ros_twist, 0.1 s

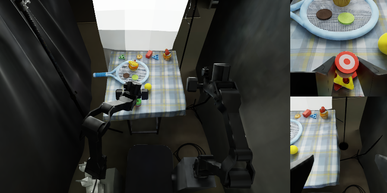R 352 -253 283, 76 1 -65, -2 -100 -3, 86. L 456 96 52, 77 2 -64, 2 -100 -1, 23. Camera -132 23 927, 53 0 -85, -1 -100 0

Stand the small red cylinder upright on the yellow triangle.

right_twist: {linear: {x: 0.000, y: 0.000, z: 0.000}, angular: {x: 0.00, y: 0.00, z: 0.00}}
right_gripper: {position: 0.086}
left_twist: {linear: {x: -0.003, y: 0.007, z: 0.003}, angular: {x: 0.00, y: 0.00, z: 0.00}}
left_gripper: {position: 0.012}
